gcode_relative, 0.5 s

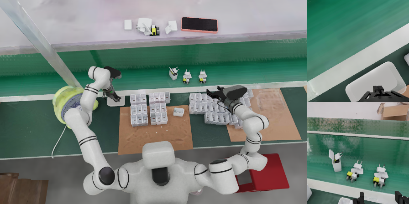R 434 -322 153, 79 22 -57, 26 -97 -2, 62. L 456 243 35, 8 -3 -100, -47 -88 0, 5. Camera -28 27 1038, 42 -1 -91, -5 -100 -1

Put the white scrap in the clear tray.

T2 G91 G1 X2.5 Y1.5 Z-12.3 A-0.4 B0.0 C0.5 S0.0
